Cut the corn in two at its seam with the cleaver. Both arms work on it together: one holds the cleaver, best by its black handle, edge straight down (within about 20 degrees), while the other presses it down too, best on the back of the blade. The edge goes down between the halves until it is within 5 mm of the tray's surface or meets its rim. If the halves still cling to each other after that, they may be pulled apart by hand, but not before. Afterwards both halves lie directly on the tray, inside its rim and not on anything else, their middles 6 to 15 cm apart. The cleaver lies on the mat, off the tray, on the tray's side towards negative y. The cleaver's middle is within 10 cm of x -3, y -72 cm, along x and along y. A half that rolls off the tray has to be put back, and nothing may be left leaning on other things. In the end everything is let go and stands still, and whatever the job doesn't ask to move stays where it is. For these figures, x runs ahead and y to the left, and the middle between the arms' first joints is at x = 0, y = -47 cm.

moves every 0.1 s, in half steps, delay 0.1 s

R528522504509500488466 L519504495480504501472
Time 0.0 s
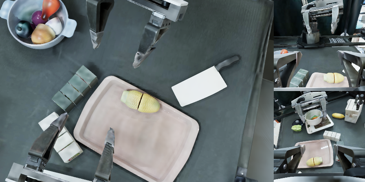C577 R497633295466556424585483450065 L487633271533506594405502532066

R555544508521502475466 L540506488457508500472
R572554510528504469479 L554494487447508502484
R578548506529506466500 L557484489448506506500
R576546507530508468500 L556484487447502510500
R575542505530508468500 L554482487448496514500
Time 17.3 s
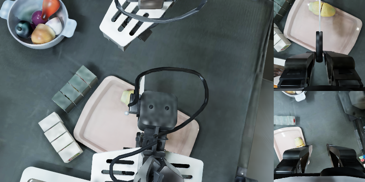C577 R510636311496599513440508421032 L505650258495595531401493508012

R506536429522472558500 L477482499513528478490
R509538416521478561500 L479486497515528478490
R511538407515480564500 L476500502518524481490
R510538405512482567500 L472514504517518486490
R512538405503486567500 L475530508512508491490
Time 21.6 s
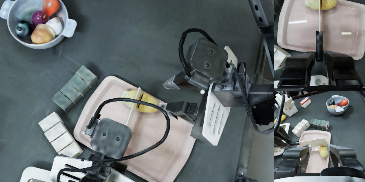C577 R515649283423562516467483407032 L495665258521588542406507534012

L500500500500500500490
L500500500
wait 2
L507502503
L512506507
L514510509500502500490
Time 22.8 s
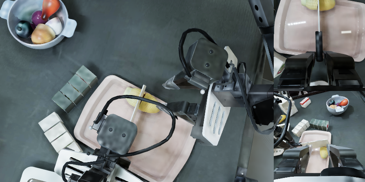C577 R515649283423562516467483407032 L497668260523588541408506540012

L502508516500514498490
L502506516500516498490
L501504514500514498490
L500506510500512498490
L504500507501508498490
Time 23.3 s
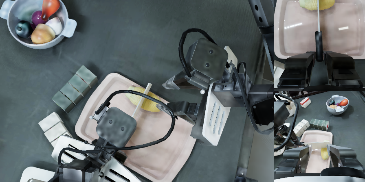C577 R515649283423562516467483407032 L496669262528588537414506551012

L503502505
L505502503
L507500503
L500500500
L500500500
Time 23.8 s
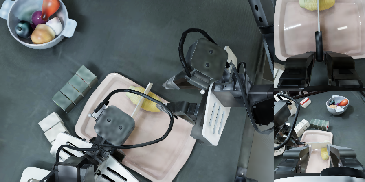C577 R515649283423562516467483407032 L495670263530588537415507553012

hold
hold
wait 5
R479504517503510503500
R461506534504522507500
R442514532506528509500
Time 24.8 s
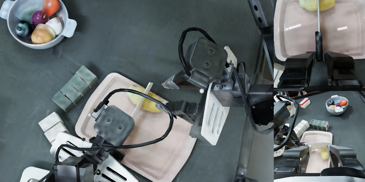C577 R514649284423562518465483408032 L495670263530588537415507553012

R434518524508528508500
R448524508507518504500
R464528496505510503500
R481530490
R489528486
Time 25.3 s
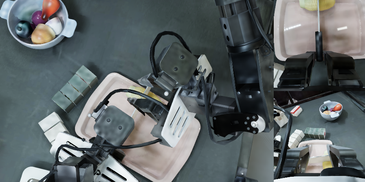C577 R504653287424558531452484414032 L495670263530588537415507553012

R493524489 L500498500499498502490
R496524493 L500496502
R496528493 L501490494493498506490
R493532489 L497482488490498511490
R493532487 L497480486492500510490
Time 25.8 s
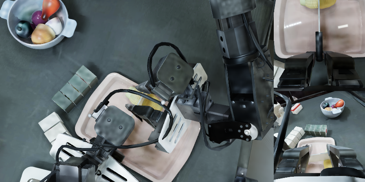C577 R503658285424557530453483414032 L494670262527590534414507551012

R491536490 L496478491496502509490
R492536494 L499478494499500506490
R496528493 L502470500501500504490
R499526496 L505476503
R500526500 L508482508
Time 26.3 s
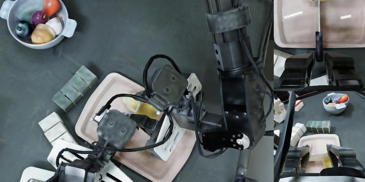C577 R501663282424557530453483414031 L492671258521594528414504551012

R500526502 L511484510506500499490
R500528500 L508488508
R498528500 L508488508
R500530500 L508490506
R498532500 L507492504
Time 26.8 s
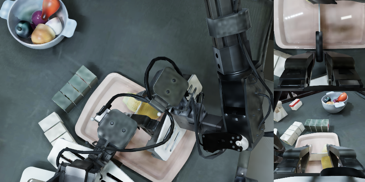C577 R502665282424557532452484414032 L492670258521593529414504551012

R498534500 L507492504
R498530500 L507492504
R498530500 L505492505
R496530501 L505494503
R496528499 L505494503
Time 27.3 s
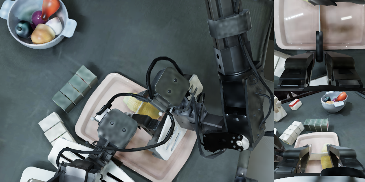C577 R502665283424556531452483414032 L493670258521593530414503551012

R496528501 L505494503
R496528501 L505494503
R494526499 L505494503
R496526499 L505494503
R496528499 L505494503
R492504494 L505494503
R487478489 L505494503
R492472485 L505494503
R499470486 L505494503
R527480492505500495528 L505494503
R550488496512498491528 L505494503
R554514504520498487517 L505494503
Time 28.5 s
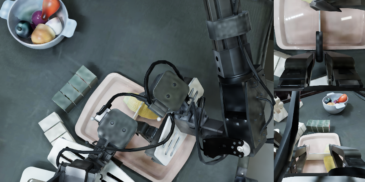C577 R503662281425557533451486414050 L493669258521593530414503551012

R545534508522498489500 L505494503
R526528506515498492500 L505494503
R510528506509500494500 L505494503
R501526506505500495500 L505496503
R497530505 L505496503
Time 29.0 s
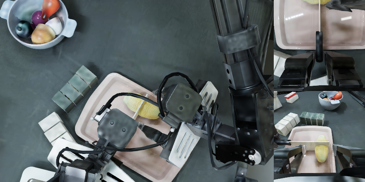C577 R510667282428558539451498413059 L493669258521593530414504551012

R493526506503500497500 L503496503
R492520508 L503496503
R492516508 L503496503
R494518510 L503496503
R496520509 L502498501
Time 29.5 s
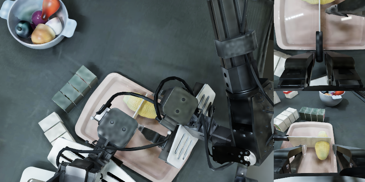C577 R509671282429559538452499412059 L493669259521593530414503551012

R496522509
R496522509
R496514507
R496508509
R496506509
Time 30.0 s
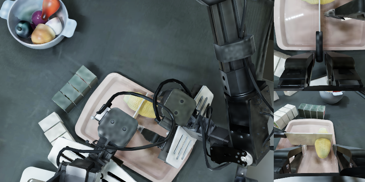C577 R509674282429559539452499412059 L493669259521593530414503551012

R496504509
R496504507
R496504507504500499489
R495502505504500499489
R497502505502500500493
hold
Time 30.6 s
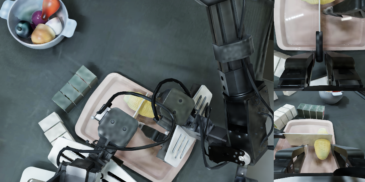C577 R509675282429559539452500413050 L493669259521593530414503551012

hold
hold
R500498500500500500460
R500498500500500500460
R500498498500500500465
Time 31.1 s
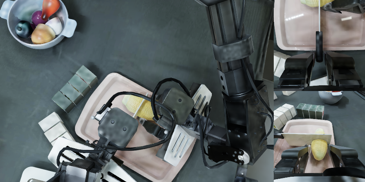C577 R509675283429558540451501413035 L493669259521593530414503551012

R500500498500500500466
R500498498500500500466
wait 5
R511492493
R522486489
R533490482
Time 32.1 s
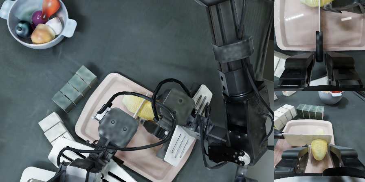C577 R509674283429558540451501413035 L493669259522593530414503551012

R541494480
R543498482
R538500485
R528502489
R525506492
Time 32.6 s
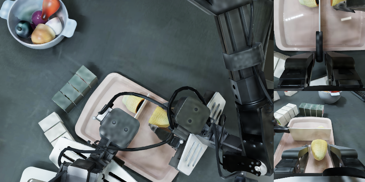C577 R514673279429558541451501413035 L493669259522593530414503551012

R523508493
R525508492
R525508492
R523508493
R519506495
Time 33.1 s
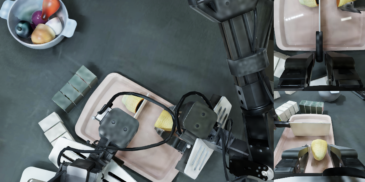C577 R517674277429558541450501413035 L493669259522593530414503551012

R514504497
R512502497
R512502499
R512502499
R512502499
R508502500
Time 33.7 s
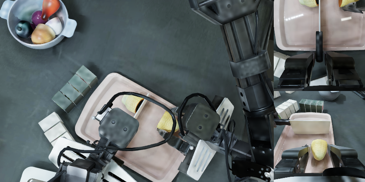C577 R518675277429558541451501413035 L493669259522593530414503551012

R506500499
hold
hold
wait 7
R498500500500500500518
R500500500500500500518
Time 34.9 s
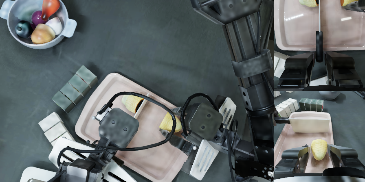C577 R519675277429558540451501413035 L493669259522593530414503551012

R500500500500500500516
hold
hold
hold
hold
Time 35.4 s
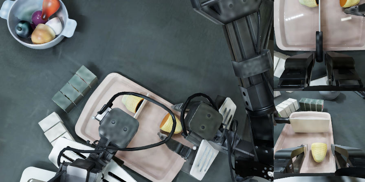C577 R519675277429558540451501413052 L493669259522593530414503551012

R504478499 L504462499
R511456495 L506424499
R522446513500498498500 L515416527508506506490
R528444530499494496500 L521434553512512516490
R527450535499494494500 L522460550512512516490
R528464551498492492500 L523490554510514518490
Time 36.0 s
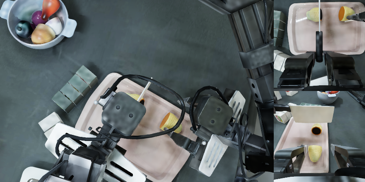C577 R523668279429558539453502412052 L494656264518592534415497553012

R528474567498492490500 L521510563511514520490
R532478577498492490500 L522516569513514522490
R526484558498494492500 L518514549510510516490
R524486560496494491500 L520512551512510516490
R524488568495494489500 L523512560514510517490
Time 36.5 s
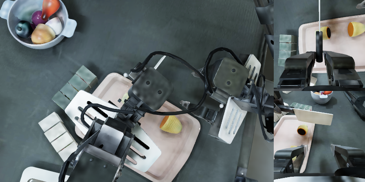C577 R529664292430563535459504409052 L497656277509591541421481559012

R529484578492494485500 L527514570517512521490
R523490560496494491500 L522510550512510516490
R523490560495494489500 L523512552512510516490
R523490571495494487500 L521512563516508517490
R529488579492494483500 L525514570519510518490
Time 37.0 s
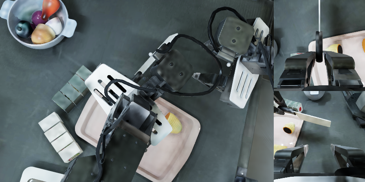C577 R535662305435570528463503407052 L501659290500586550429465560012

R523494560495494487500 L522508550513508513490
R521496561495494487500 L524512548513508513490
R520494569492494485500 L521516555516506515490
R525494572492494483500 L524518556518508514490
R521496563494494485500 L523514544515506513490
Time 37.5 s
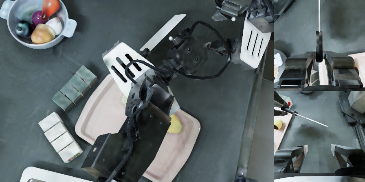C577 R541659318442579520469501405052 L504663303493580560436450559012

R507500539498496492500 L520518532511506510490
R499502521 L516522523508504506490
R495506512 L512522518507502504490
R496506509 L511512510
R496506509 L511508504
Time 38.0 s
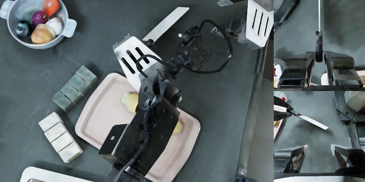C577 R543659324446583516472500404052 L505668309490575565441443557012

R497504507 L511510502
R497502505 L510514500
L508516498
L508516498
L507520496
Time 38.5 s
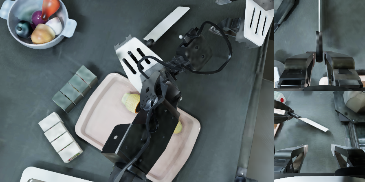C577 R543659325446582517471501404052 L506671310490574566441442556012

L505516495
L505512495
L504510493
L504508493
L505506495
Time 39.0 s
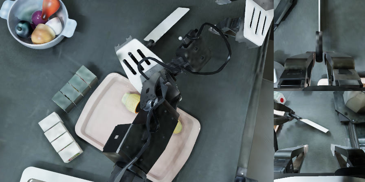C577 R543659325446582517471501404052 L506672311490574567441442556012

L504506493
L504506493
L505506495
L505506495
L505506495
L505506495
L505506495498502499525
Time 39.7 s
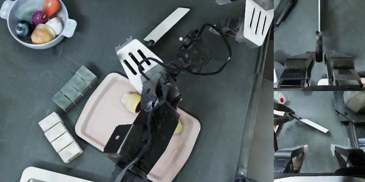C577 R543659325446582517471501404052 L506672311490574567441441556012

L505504495498502499525
L502498500500502500518
L499492504
L493494506
L493494506
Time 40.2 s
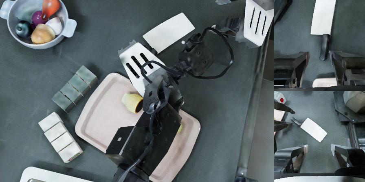C577 R543659325446582517471501404052 L507674309491575566441443557035

L495494505
L498478492
L503462479
L515426476
L531398476
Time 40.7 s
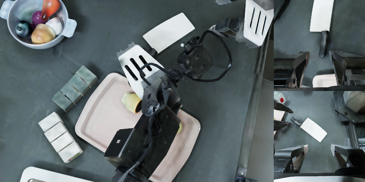C577 R543659325446582517471501404052 L507672307490576565442443558035

L551396473
L568398474
L569418480
L558438484505500497500
L543458490
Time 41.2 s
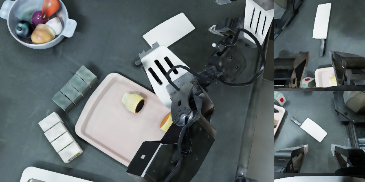C577 R543659325446582517471501404052 L517658301490576564443443558035

L534468494
L526478496
L520486497
L521492495
L521494495
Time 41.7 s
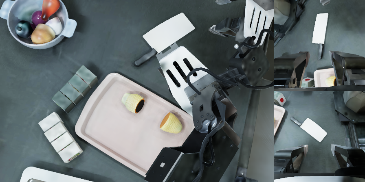C577 R543659325446582517471501404052 L522653300490575566442442558035

L523494494
L520492497
L516492498
L510496500
L506496501
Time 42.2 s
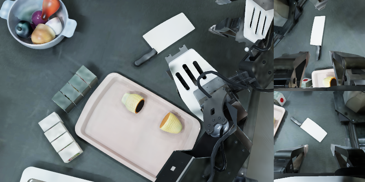C577 R543659325446582517471501404052 L525653299490575566443442558035

L505496503
L505496503
L504498501
L504496501
L504500499
hold
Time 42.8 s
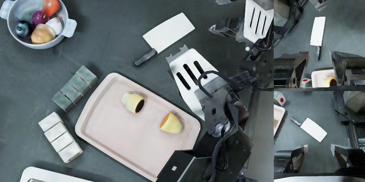C577 R543659325446582517471501404052 L526652299490575566442442557035

hold
hold
hold
hold
hold
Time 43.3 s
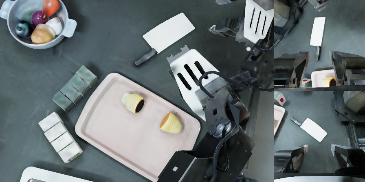C577 R543659325446582517471501404052 L526652299490575566442442557035

hold
hold
hold
hold
hold
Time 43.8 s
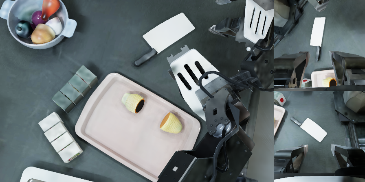C577 R543659325446582517471501404052 L526652299491574566442442557035

hold
hold
hold
hold
hold
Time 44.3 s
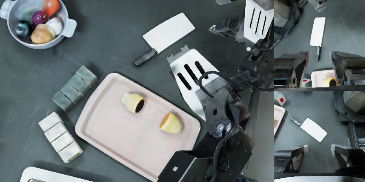C577 R543659325446582517471501404052 L526652299491574566442442557035

done
